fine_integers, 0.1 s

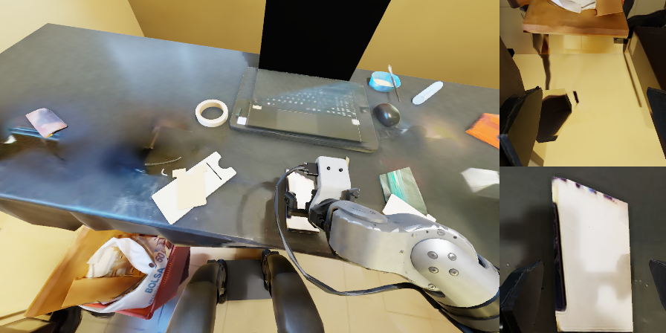R 242 -146 42, 48 -6 -87, -14 -99 -1, 79. L 85 482 38, 6 32 -94, -98 20 1, 78. Camera 153 3 381, 45 -6 -89, -4 -100 5
24185,-14574,4226,30036,-2205,7806,7892,8518,48223,3827,-18112,22238,3139,7822

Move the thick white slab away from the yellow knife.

24124,-14715,3894,30339,-2245,7905,7930,8580,48254,3874,-18153,22157,3092,7980
